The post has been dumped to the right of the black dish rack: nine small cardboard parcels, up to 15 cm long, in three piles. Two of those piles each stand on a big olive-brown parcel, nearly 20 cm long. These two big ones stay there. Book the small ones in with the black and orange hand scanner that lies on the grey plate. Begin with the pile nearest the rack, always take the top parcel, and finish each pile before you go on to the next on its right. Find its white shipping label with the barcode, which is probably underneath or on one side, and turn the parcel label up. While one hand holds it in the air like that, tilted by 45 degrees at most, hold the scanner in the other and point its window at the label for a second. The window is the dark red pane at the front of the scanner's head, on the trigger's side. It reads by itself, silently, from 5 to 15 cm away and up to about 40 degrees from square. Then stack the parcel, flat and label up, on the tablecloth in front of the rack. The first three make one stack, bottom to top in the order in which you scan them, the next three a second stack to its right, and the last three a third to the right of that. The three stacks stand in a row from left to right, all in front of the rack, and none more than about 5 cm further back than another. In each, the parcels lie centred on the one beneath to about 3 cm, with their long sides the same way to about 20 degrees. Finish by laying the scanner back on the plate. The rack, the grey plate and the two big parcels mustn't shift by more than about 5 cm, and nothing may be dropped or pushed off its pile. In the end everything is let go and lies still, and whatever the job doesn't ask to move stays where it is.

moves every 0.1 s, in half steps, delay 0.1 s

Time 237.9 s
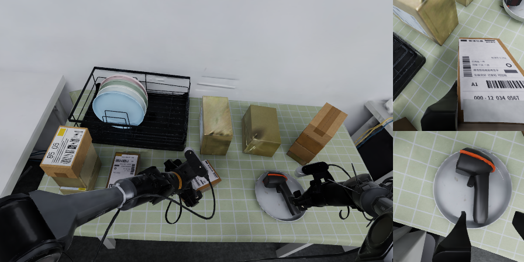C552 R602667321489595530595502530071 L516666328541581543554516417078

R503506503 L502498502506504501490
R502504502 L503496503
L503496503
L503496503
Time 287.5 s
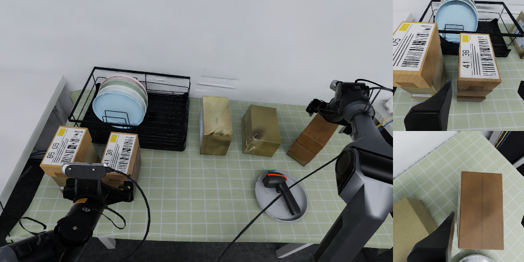C552 R630643379530588536576500435099 L461644319501559581600498499099

R509498506
R507492506
R507488506
R507488504
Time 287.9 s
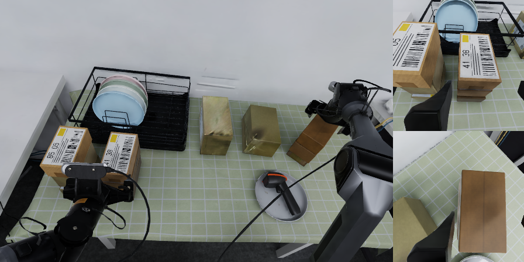C552 R630644379530589535576500435099 L461644319501559581600498499099

R507488504
R505488503
R505490503
R504494501
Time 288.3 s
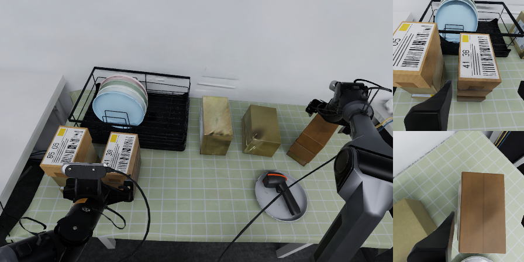C552 R630643379530588535576500435099 L461644319501559581600498499099

R504494501
R502496500
hold
hold
